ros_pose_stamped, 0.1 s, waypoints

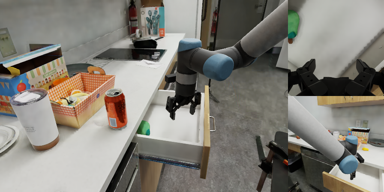R 529 -115 -57, 4 1 -100, -55 -84 -3, 85. Camera 291 492 381, 51 -72 -47, -83 -55 -5
pose: {position: {x: 0.5295, y: -0.1147, z: -0.0568}, orientation: {x: -0.958, y: 0.287, z: -0.017, w: 0.009}}
gripper: {position: 0.0847}

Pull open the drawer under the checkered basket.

pose: {position: {x: 0.5164, y: -0.1178, z: -0.0489}, orientation: {x: -0.954, y: 0.299, z: -0.001, w: -0.002}}
gripper: {position: 0.0846}
